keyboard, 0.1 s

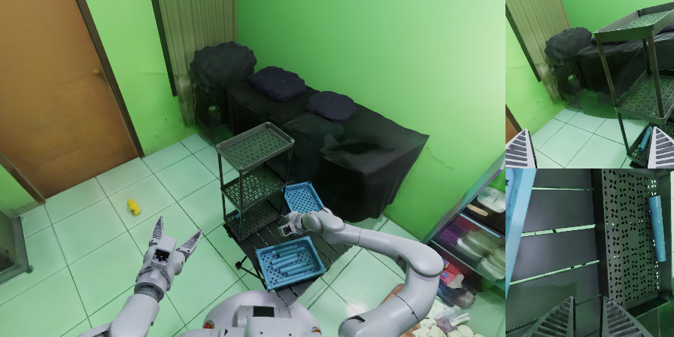R 169 1093 675, -29 85 45, -42 -53 73, 26. L -208 701 428, 6 34 94, 95 27 -16, 119. Camera 1187, 2 72 70, 100 -2 0

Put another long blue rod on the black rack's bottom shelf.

R> d5 r1 s3 k1 e1 l1 z2
